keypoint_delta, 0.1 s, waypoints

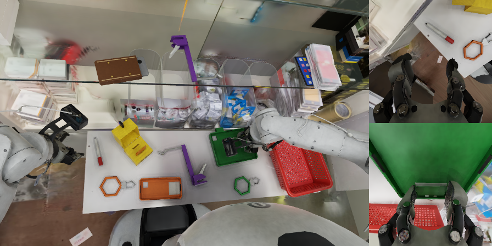R 451 838 258, 14 99 3, -25 0 97, 58. L -190 725 173, 23 93 29, 79 0 -61, 62. Camera 855, 20 91 36, 98 -22 0

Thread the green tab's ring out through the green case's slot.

R500498500501500491499500510 L517490512504501475515503500
